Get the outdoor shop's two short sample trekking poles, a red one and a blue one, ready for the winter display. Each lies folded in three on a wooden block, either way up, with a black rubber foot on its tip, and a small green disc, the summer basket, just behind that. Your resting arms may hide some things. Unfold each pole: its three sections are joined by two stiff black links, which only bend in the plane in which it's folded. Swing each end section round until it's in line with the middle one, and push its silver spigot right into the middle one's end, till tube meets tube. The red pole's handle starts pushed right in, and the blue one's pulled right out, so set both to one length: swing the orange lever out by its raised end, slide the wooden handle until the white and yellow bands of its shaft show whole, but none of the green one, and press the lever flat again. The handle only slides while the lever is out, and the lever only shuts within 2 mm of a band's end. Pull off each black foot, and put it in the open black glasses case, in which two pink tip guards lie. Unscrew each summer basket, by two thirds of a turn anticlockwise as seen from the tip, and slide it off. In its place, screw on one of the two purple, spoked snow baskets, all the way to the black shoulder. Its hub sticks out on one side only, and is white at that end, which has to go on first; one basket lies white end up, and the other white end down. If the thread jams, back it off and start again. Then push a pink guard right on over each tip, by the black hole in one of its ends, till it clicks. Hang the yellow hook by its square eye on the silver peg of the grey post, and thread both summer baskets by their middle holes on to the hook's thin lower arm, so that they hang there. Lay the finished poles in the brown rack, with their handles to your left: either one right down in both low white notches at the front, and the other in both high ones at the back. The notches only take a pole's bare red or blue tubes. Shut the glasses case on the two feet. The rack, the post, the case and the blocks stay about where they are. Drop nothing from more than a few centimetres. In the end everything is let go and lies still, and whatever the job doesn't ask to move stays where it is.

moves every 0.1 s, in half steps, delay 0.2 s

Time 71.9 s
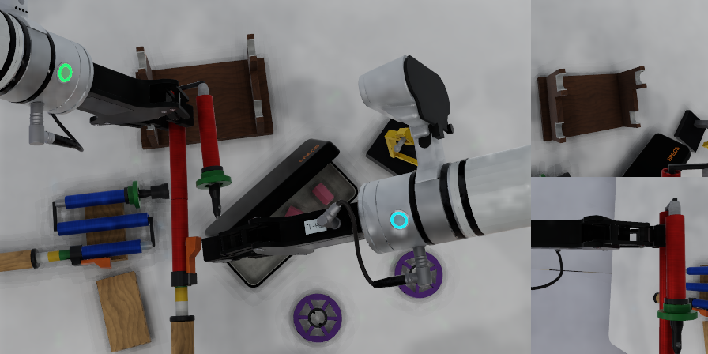C574 R486677284413549492548587509017e595644254 L478680315550586509587450500014e420611259

hold
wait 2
R530494504505498493490 L480500496498498500490
R558486507510494487490 L461500491
R545490510509496489490 L467500494
R524508505512494483490 L467500494498496502490
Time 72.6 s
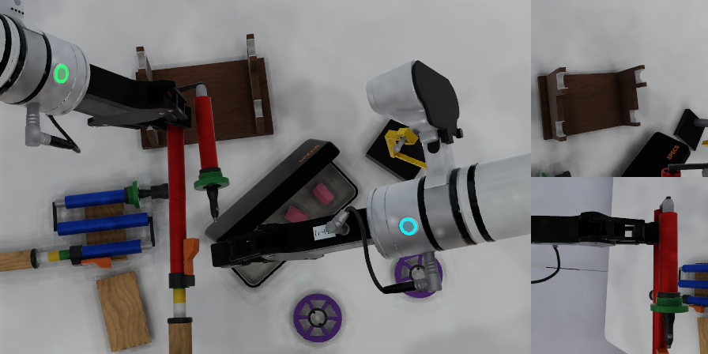C574 R490677283415552492551585512017e596643254 L476680314550586508587450500014e419611258

R518522504519490476490 L461498491498496500490
R521528509524486473490 L447500487496494499490
R521530509524486473490 L449500488496494499490
R519528508524488473490 L467500492
R519526508524488473490 L486500496
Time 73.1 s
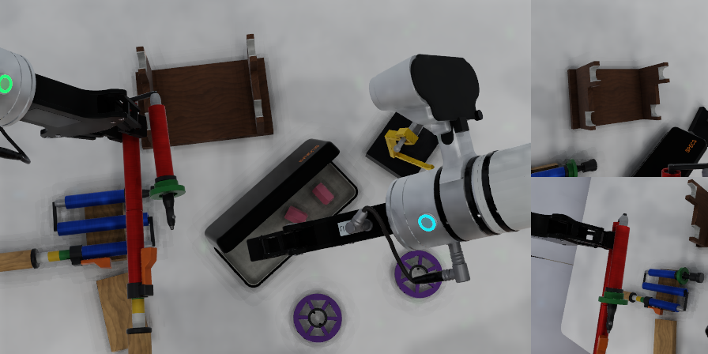C574 R497680285426567495564572527017e599637260 L467680312550586508586450504014e414611255

R519528510524486471490
R519528510524486471490
R517530510526488473490
R515532510524488473490
R511540509524486473490
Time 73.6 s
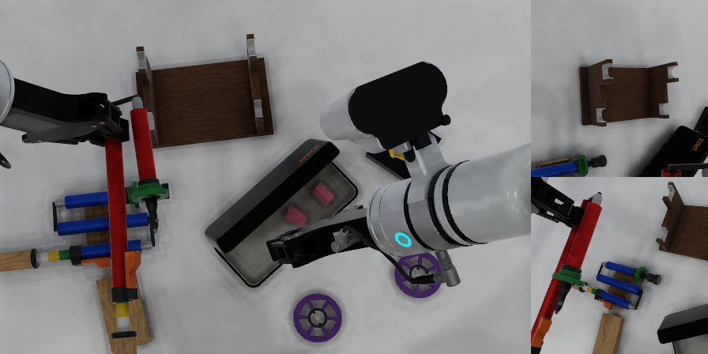C574 R502688287446584503575547547017e595632268 L464680311550586508586450505014e412611253

R507546511524486473490
R497558508519488476490
R489566509517490480490
R487560506514492484490
R485558506514494486490
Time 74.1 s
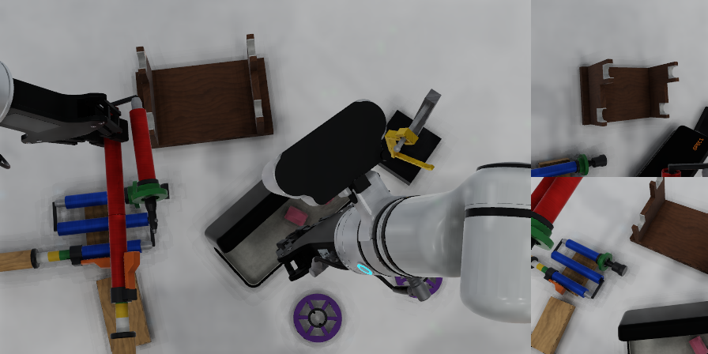C574 R504703290467593517577516562017e583634273 L464680311550587508586450505014e412611253

R483564508514494486490e452532482
R483560504510492487490e456530482
R481556504505494493490
R483558510504498497490
R482554512
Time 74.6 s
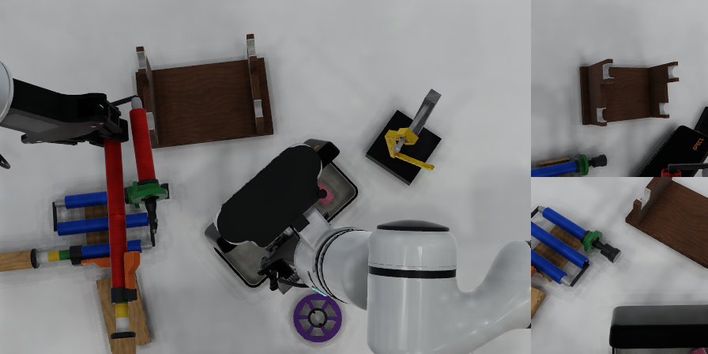C574 R501717292476594524575502566017e573639271 L464680311550587508586450505014e412611253

R485552508
R491530505500500500514
R496510498498500500508
R496500498498500500506
hold
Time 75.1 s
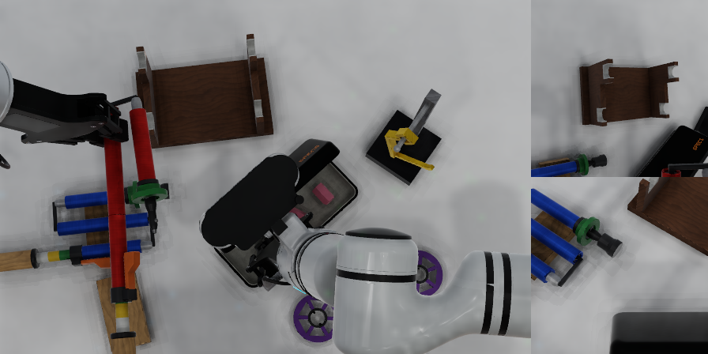C574 R498727294477594526574500567025e569642268 L464680311550587508586450505014e412611253

hold
hold
R509472493
R514444486
R518432484
R515460492
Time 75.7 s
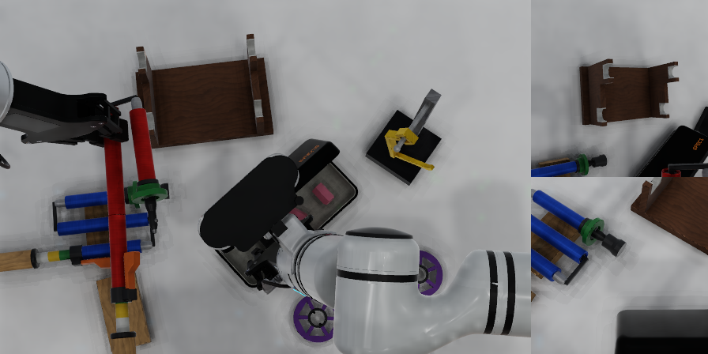C574 R499722292477594525574500567024e570641269 L464680311550587508586450505014e412611253

R508458499497502506500
R504440499493504509500
R508432499491504511500
R499436506484508516500
R492438517479510524500
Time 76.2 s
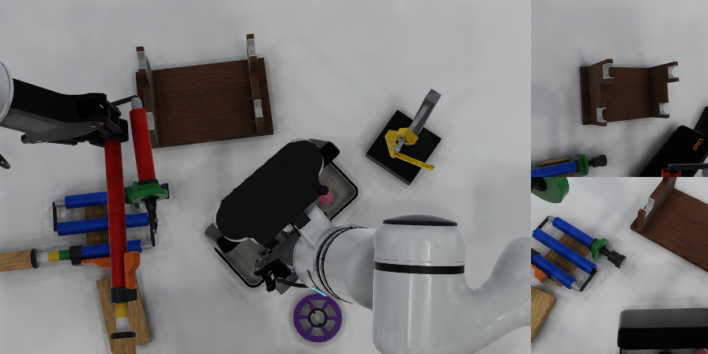C574 R501708290472594521575508565024e576637272 L464680311550587508586450505014e412611253

R485444522476512527500
R487452525475512525500
R483454524475512525500
R481454524476512527500
R481454522476512527500
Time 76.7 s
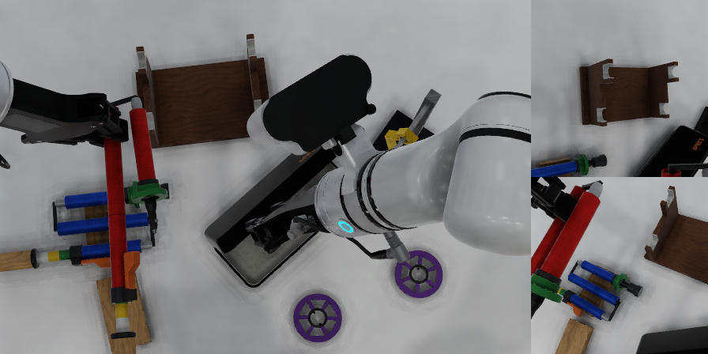C574 R496693295453588505576537554024e583633273 L464680311550587508586450505014e412611253

R483454522474514527500
R481452522474514527500
R481452522474512527500
R479452524474512527500
R479452524474512527500
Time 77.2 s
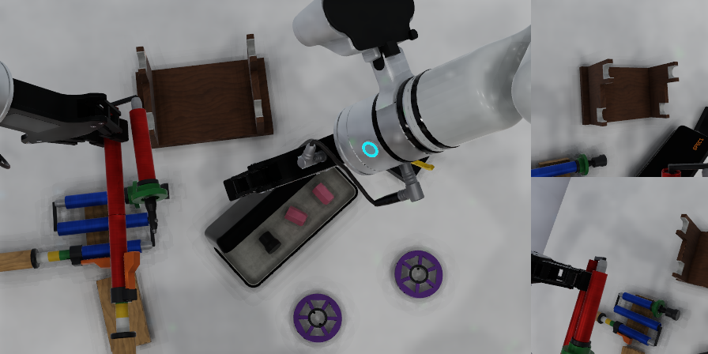C574 R492682300435576494569562537024e585633273 L464680311550587508586450505014e412611253

R478452517476510527500
R482458516481508524500
R485468510486506516500
R481484506489504511500
R478494501493502507500
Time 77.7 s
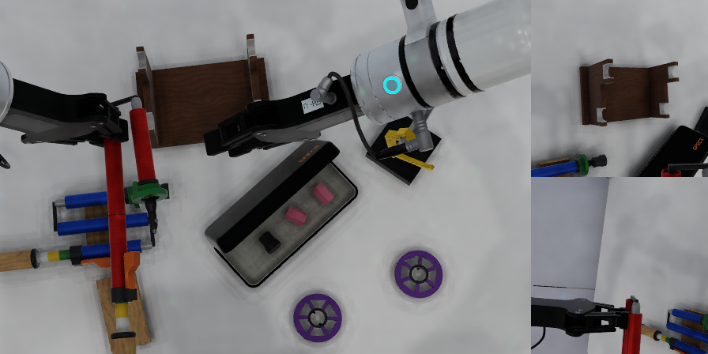C574 R487671306419558488555581517024e583633273 L464680311550587508586450505014e412611253

R478498499495502505500
R480496501497502506500
R484498502497500506500
R486498502497500506500
R486498502496502503500
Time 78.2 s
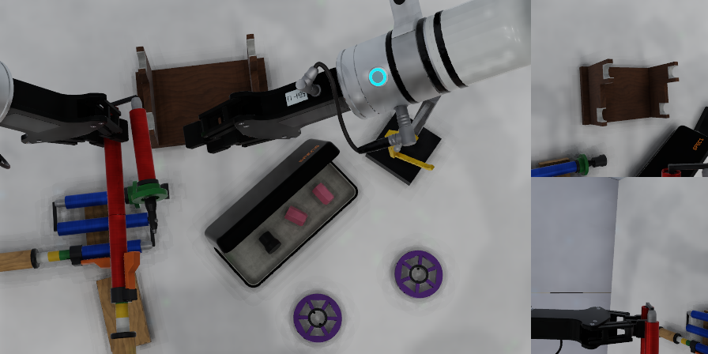C574 R483670307415552487551585512024e580634274 L464680311550587508586450505014e412611253

R484498502
R488498502498502504500
R494498501
hold
hold
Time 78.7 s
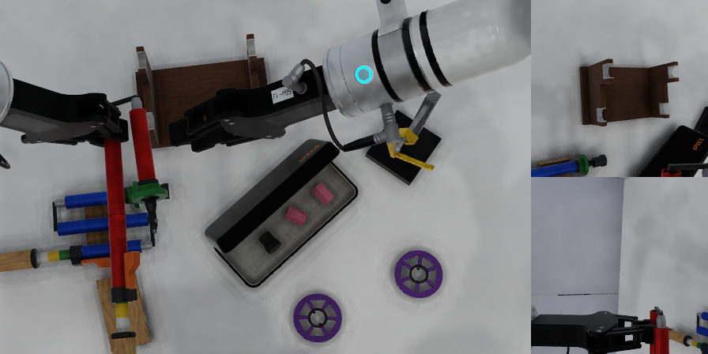C574 R480670307414550486549587509024e578635274 L464680311550587508586450505014e412611253

hold
R484510498
R470518494
R467522492
R472514495502498498500
R478512497
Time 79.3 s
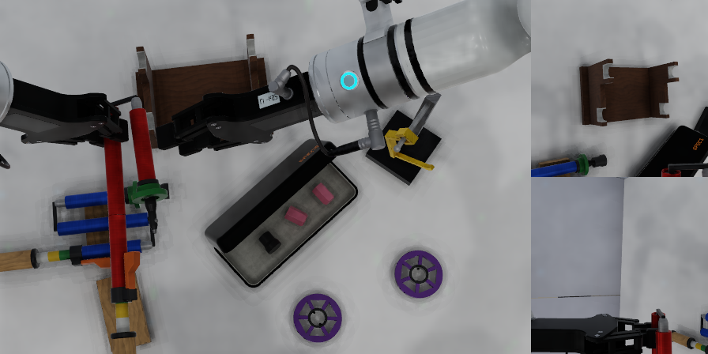C574 R476672306414549487548587508024e576636273 L464680311550587508586450505014e412611253

R488506498
R490508499
R488508498
R486508496
R488508497
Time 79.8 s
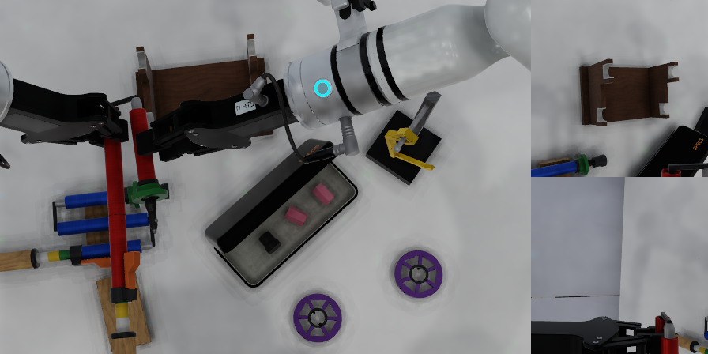C574 R472674306414549487549587509024e573636274 L464680311550587508586450505014e412611253

R488508498
R490508499
R494504499502500500475
R498502500502500500475
R500502500502500500486
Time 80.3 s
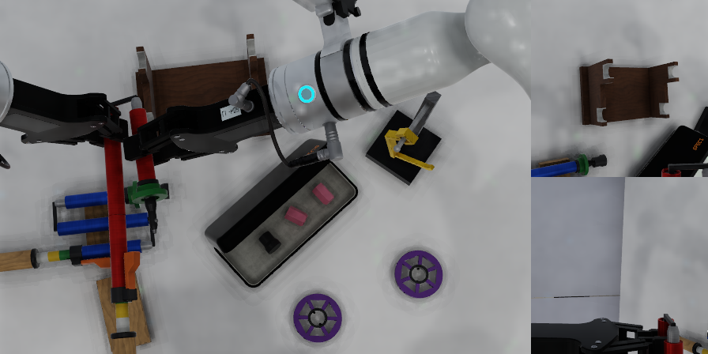C574 R469676305414549487548587509015e571637273 L464680311550586508586450505014e412611253

R500502500500500500486
R500502500500500500486
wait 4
R507498495500500498490 L500500500518530502490
R516494488 L500500500535562506490
R518492484500498498490 L502498502541570507490
R518492482 L504498502539570507490
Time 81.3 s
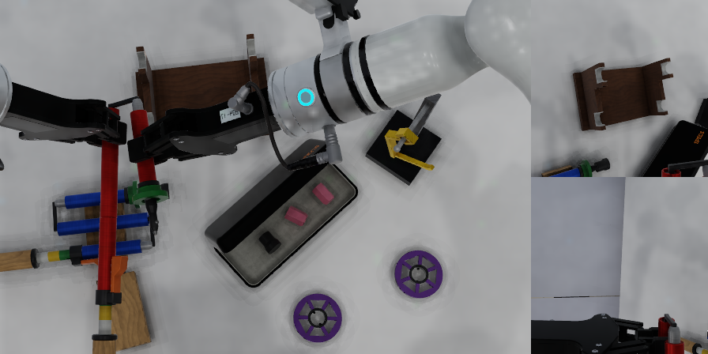C574 R470676305414550487549587510014e572637273 L463680311549587508587452487014e412611253

R515494480498498498490 L504498502540570505490
R513494475 L504498501540570505490
R511498475499500496490 L504500499540568505490
R509498475 L504500499540570505490
R505500474 L502500500540570505490
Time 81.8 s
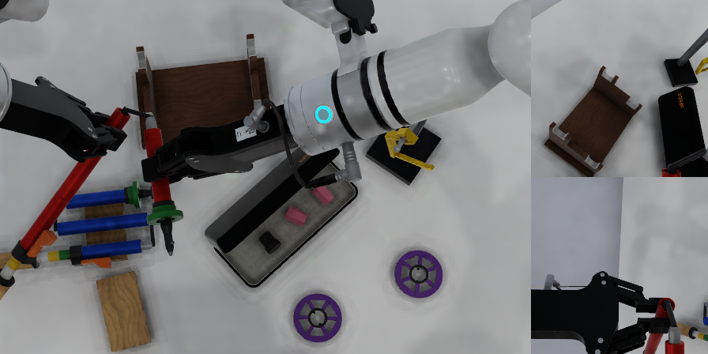C574 R474674299415551485550586509015e576639270 L463680311549587508552478418014e412611253

R503502474498500500490 L502500500539570507490
R499504474 L502500498539568507490
R497506473 L502500498539570507490
R493508475498500498490 L502500500539570507490
R491508477 L500500500537570507490
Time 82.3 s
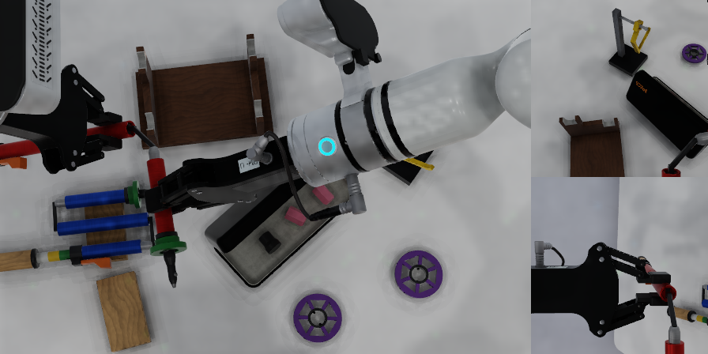C574 R474674292416552485551586508015e579641267 L463680311549587509489516402014e412612252

R487510476498500500490 L500502498538570505490e506512501
R485512478 L500502498540570505490e506514499
R482514480496500499490 L502504498539568507490
R480514483 L502500498539568507490
R477514487496500501490 L502500500539570507490
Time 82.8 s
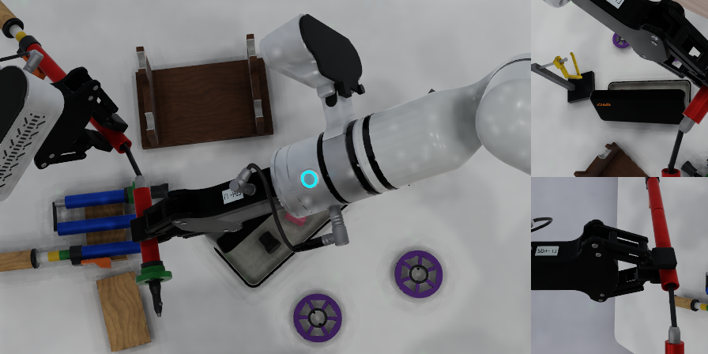C574 R470676287416552484551586507015e578643265 L463680311549587508437542435014e412613252

R475514491 L500502500539570507490
R484510502 L500500500522540503490
R492504513e498486518 L502500500504508501490
R497500520e503482523
R499500524 L506498499
